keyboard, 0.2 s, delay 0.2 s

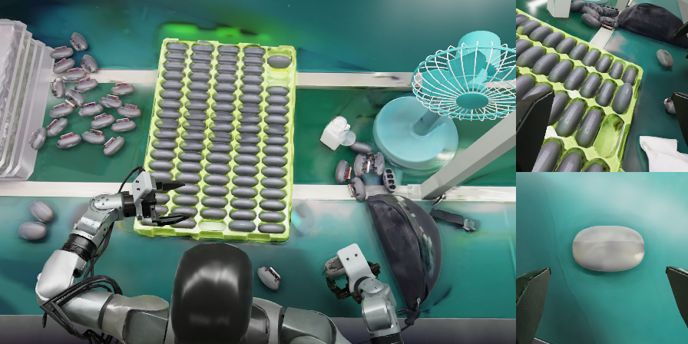R 219 1020 113, -17 89 41, 92 0 39, 81. L -160 934 263, 95 26 19, 26 -29 -92, 81. Camera 1083, 1 94 33, 100 -1 0

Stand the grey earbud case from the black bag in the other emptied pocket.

-
